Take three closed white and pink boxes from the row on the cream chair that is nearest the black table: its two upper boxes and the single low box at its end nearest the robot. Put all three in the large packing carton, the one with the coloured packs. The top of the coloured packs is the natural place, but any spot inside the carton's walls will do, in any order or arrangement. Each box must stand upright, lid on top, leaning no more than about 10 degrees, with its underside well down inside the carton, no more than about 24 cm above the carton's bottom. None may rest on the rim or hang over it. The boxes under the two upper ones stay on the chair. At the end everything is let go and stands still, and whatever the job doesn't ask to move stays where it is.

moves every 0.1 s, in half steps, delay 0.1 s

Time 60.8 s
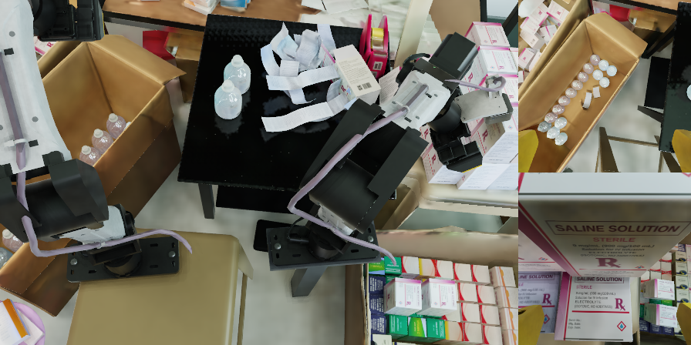C564 R604689356570571495503490401092 L429645379495587548600501508094

R507486503
R504494501
hold
hold
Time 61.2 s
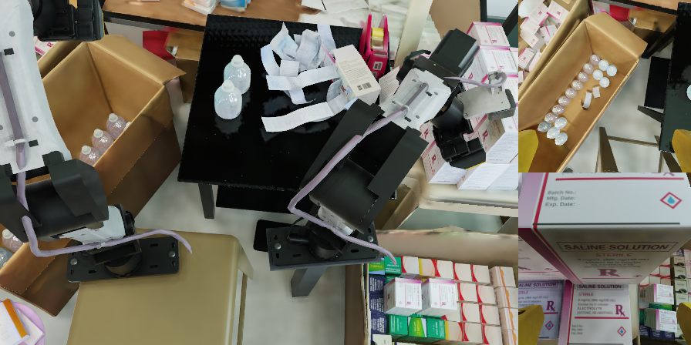C564 R605687357572569495502490400092 L429645379495587548600501508094

hold
hold
R498508502500500500494
R496514503500500500494
R496518501
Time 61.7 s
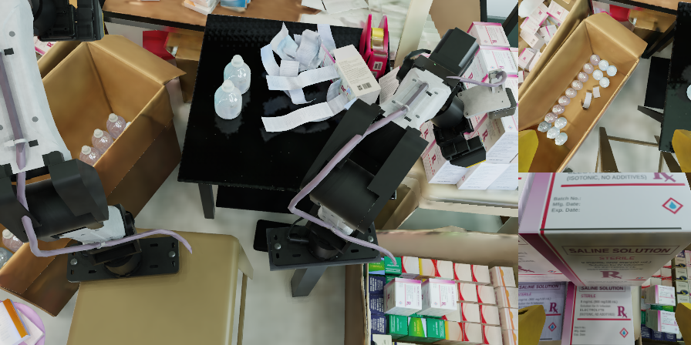C564 R606687358573569496502491400089 L429645379495587548600501508094

R493524497
R491530495495500505500
R491532491495500505500
R490536489495500505500
